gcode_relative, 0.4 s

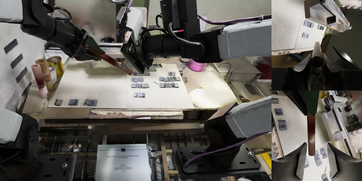R 245 -11 275, 55 76 -34, 80 -37 47, 44. L 262 71 280, 54 -60 -59, 26 -55 80, 19. Camera -252 25 544, 78 -11 -61, -10 -99 5

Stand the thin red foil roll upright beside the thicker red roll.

T1 G91 G1 X-8.0 Y-12.5 Z6.2 A-0.1 B0.0 C0.0 S49.1
T2 G91 G1 X3.8 Y53.7 Z2.6 A10.6 B-3.7 C-1.4 S0.0
